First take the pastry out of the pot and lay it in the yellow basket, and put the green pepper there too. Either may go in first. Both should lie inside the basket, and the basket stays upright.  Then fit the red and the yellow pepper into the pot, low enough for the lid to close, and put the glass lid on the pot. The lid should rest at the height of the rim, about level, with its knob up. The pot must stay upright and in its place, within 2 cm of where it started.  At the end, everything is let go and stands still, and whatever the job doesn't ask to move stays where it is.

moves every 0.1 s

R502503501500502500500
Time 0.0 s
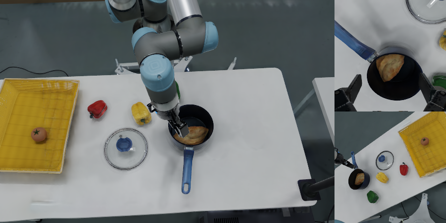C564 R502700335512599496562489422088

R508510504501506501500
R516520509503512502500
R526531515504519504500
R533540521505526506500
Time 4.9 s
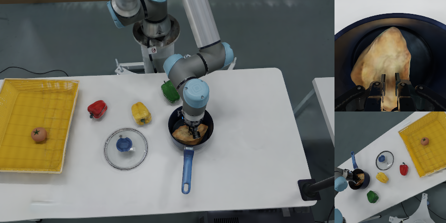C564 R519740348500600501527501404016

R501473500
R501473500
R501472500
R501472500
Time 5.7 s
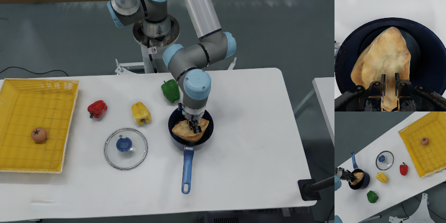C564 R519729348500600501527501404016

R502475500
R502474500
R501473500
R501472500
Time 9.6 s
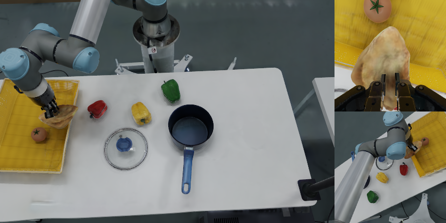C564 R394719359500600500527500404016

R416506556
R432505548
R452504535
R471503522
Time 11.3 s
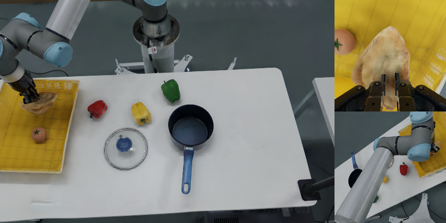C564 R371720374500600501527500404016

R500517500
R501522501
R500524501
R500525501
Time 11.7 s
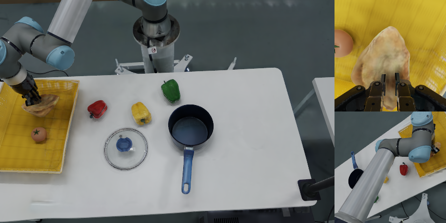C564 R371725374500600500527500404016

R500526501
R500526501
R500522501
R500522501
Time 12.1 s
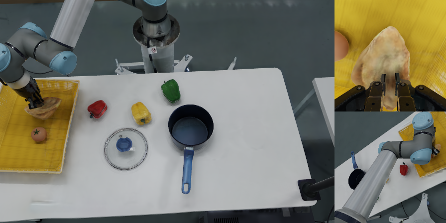C564 R371731374500600500527500404016

R500522501
R500522501
R500520501
R500518501
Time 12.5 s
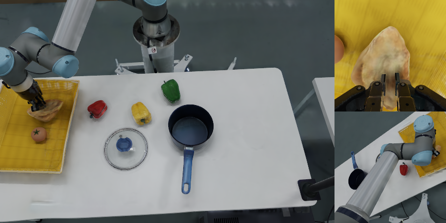C564 R371735374500600500527500404016

R500515502
R500512502
R500508502500500500525
R500505501500500500525
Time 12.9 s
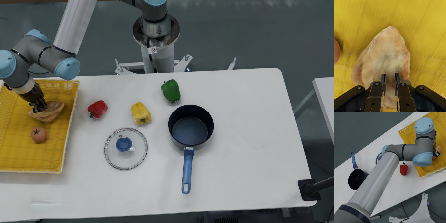C564 R371738374500600500527500404016

R500503501500500500525
R500501501500500500525
R500495501500500500540
R500489501500500500540
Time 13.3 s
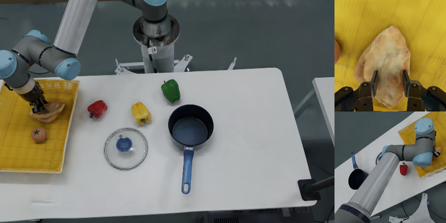C564 R372738374500600500527500404041

R500483501500500500540
R500477501500500500540
R499473500500500500535
R499472500500500500521
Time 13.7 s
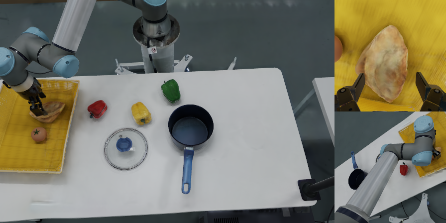C564 R372735374501600501527501404080

R499472499500500500508
R499473499500500500508
R499478499
R499484500
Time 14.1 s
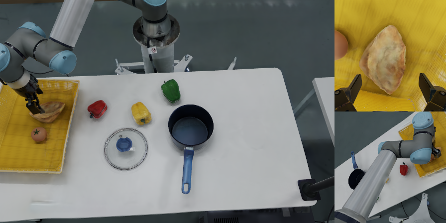C564 R372729374501600501527501404088

R499490500
R499493500
R499495500
R499496499
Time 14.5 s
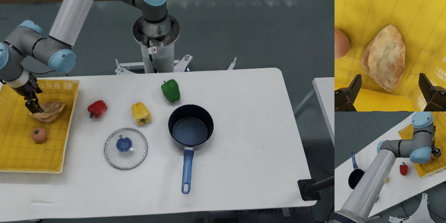C564 R372728374501600501527501404088

R499496499
R499497500
hold
hold
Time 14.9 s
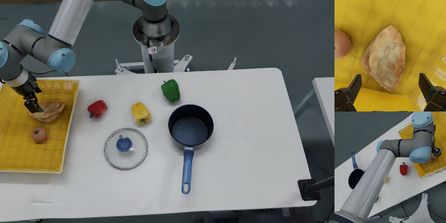C564 R371727374501600501527501404088

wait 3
R508501497500498500500
R528499489500492500500
R559497478500483500500
R597494469500472500500
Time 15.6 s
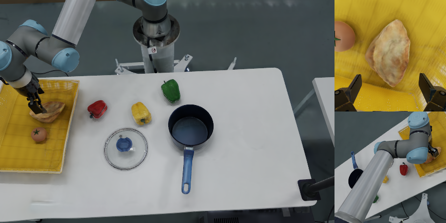C564 R375726373501600501530501405088

R634493466500460500500
R614494473500466500500
R637494479500459500500
R603496488500469500500
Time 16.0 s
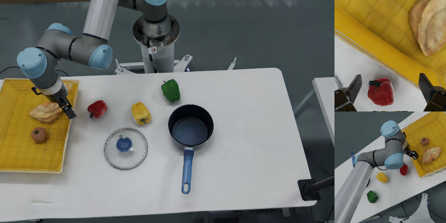C564 R406724364500600501560500420088

R629497496500461500500
R652498508500452500500
R626499510500460500500
R642501524500452500500
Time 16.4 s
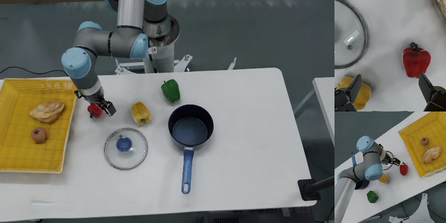C564 R438723364500600501583500444088

R603502522500464500500
R617504536500457500500
R623507550500452500500
R599506544500460500500
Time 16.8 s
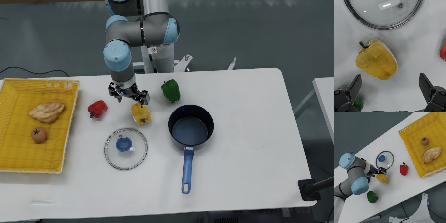C564 R466724372500600501597500477088

R601508554500457500500
R593510560500456500500
R586512564500456500500
R573512561500460500500
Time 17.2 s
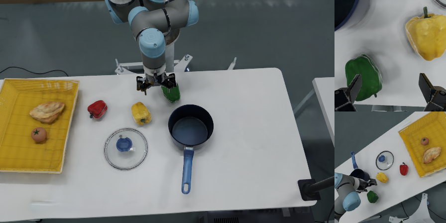C564 R489726385500600500599500513088

R554510549500469500500
R534508533500480500500
R520505520500488500500
R510503511500494500500
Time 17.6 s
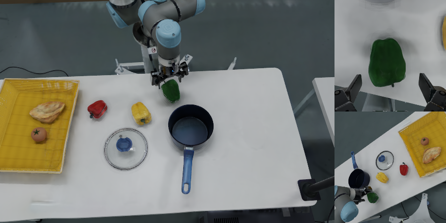C564 R500728394500600500595500533088

R505502506
R502501503
R501501502
hold
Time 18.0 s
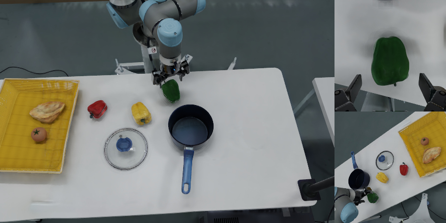C564 R500728395500600500594500534088

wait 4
R500506499
R500512499
R500518499
R500522500
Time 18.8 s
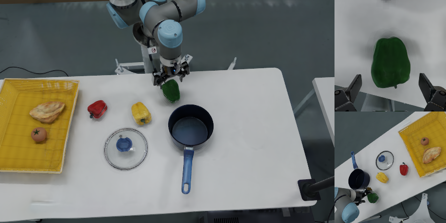C564 R501730395500600500594500535088

R499524500
R499525500
R499525500
R499526500
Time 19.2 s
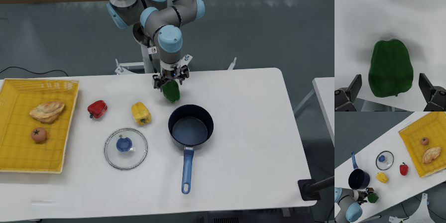C564 R501736395500600500594500534088

R499520501
R499517501
R499515501
R500512500
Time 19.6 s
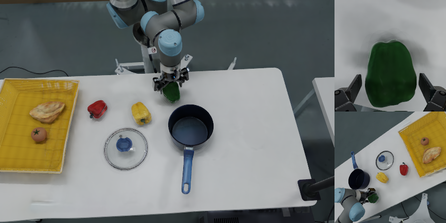C564 R500740395500600500594500534088

R500510500
R500507500500500500460
R500504500500500500460
R499502500500500500460
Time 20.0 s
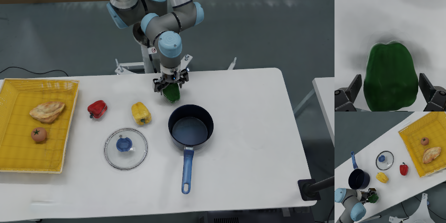C564 R501742395500600500594500534082

hold
R499501500500500500460
R499501501501500500460
R499496501501500500460
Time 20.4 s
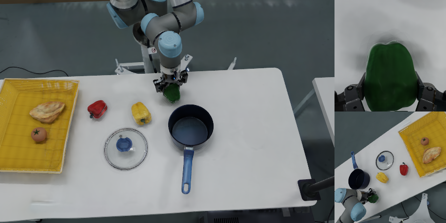C564 R501742395500600500594500535069

R499491501501500501460
R499485501
R500480500
R501477499
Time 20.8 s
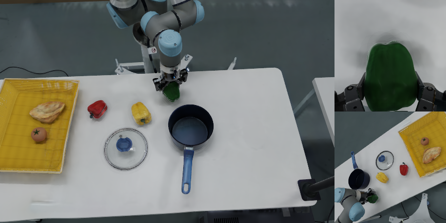C564 R500740395499600501594500535069

R501475499
R501474499
R501474499
R500474499
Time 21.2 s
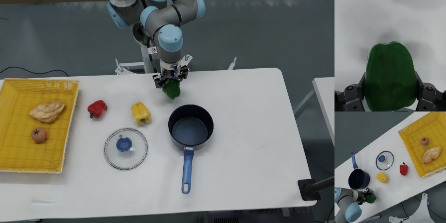C564 R500734395499600501594501535069

R500474499
R500478499
R500484499
R500490499
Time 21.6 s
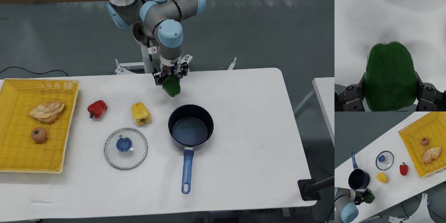C564 R500729395499600501594501535069

R500494499
R500496499
R500498499
hold
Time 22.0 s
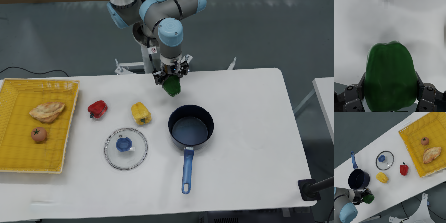C564 R500727395499600501594501535069

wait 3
R498499496500501499490
R493496486500504499490
R483491470500508500490
R470485450500513500490
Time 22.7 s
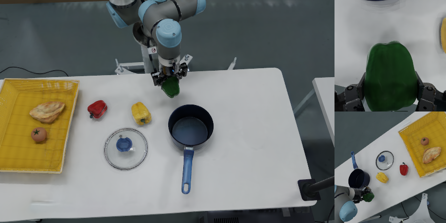C564 R499726392500600500595500532069

R452480431500519500490
R430477414500524500490
R404476402500528500490
R418482422500523500490
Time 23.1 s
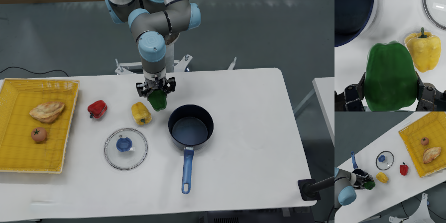C564 R487721376500600500599500517069

R397483421500525500490
R373485422500528500490
R394489440501522500490
R366490441501526500490
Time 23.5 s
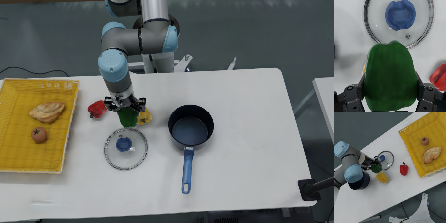C564 R458717354500600500600500493069

R398494460501519500490
R368496463500523500490
R398498475500517500490
R366500480500522500490
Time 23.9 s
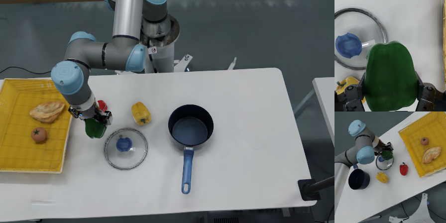C564 R430715345500600500597500475069

R396501488500516500490
R367503495501521500490
R397504499501516500490
R372506509501519500490
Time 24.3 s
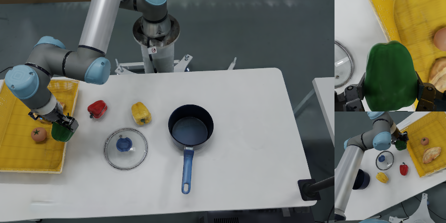C564 R402715342500600500592500460069

R356508520500521500490
R382508520500517500490
R376509529500518500490
R383510535500518500490
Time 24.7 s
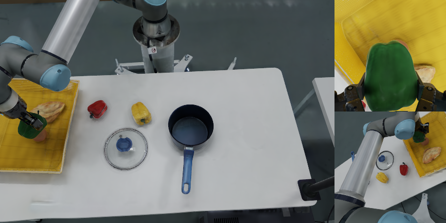C564 R371716347499600500585501447069

R392510537501516499490
R413509533501513499490
R442508524501509499490
R466506515500505500490
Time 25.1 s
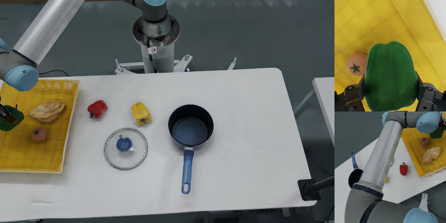C564 R349718355500600501578501437069

R483504508
R493503504
R497502502
R499502501
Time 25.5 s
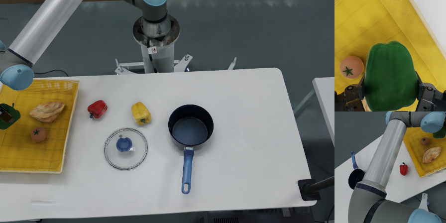C564 R346718356499600500577500436069

R500503501
R500503500
R501502500
hold
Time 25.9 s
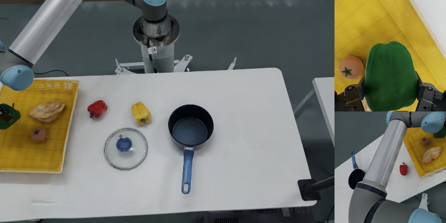C564 R346719356499600500577501436069

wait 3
R500506500
R500512500
R500517500
R500521499
